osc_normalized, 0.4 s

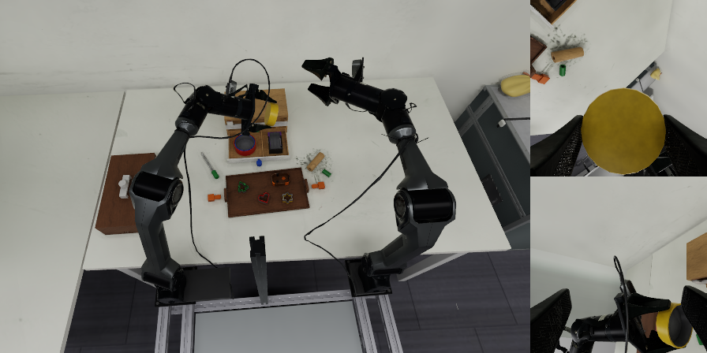R 439 -125 398, 62 78 -12, 18 -28 -94, 96. L 424 -11 276, 24 -80 -56, 72 -24 65, 68. Camera -171 18 954, 49 -1 -87, -5 -100 -1

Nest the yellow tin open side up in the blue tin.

[0.000, 0.000, 0.000, 0.000, 0.000, 0.000, -0.94, 0.142, -0.136, 0.289, -0.423, 0.067, 0.048, -0.15]
